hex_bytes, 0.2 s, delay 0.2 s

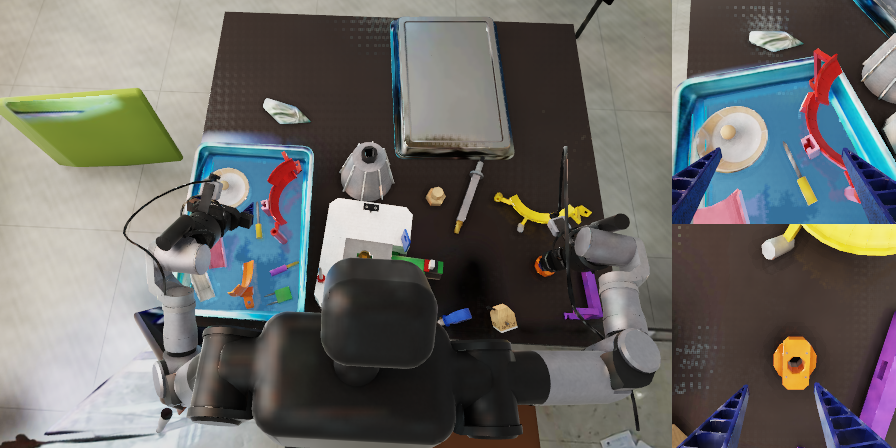R 578 1244 358, -5 97 23, 96 -1 27, 56. L -280 1122 496, 25 58 78, 95 -1 -30, 103. Camera 1341, -1 94 35, 100 1 0

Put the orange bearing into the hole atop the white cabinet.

7F68368277EA81A80D767800800800800800800000
